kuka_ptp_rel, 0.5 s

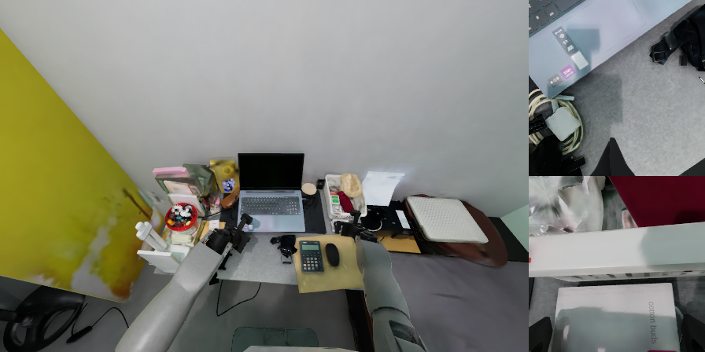R joints -7 -4 -16 57 2 -20 19, 615 -356 32, 71 9 -70, -4 -98 -18, 89. L joints -6 29 -23 -102 10 53 16, 477 157 177, 42 -29 -86, -57 -82 0, 0. Torso joints -95. Base. Camera 156 58 964, 65 2 -76, 2 -100 0

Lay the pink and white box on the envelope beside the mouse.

R: PTP_REL {A1 0.30, A2 0.23, A3 4.97, A4 0.62, A5 2.72, A6 1.88, A7 -8.45}
R: GRIP(90.0)
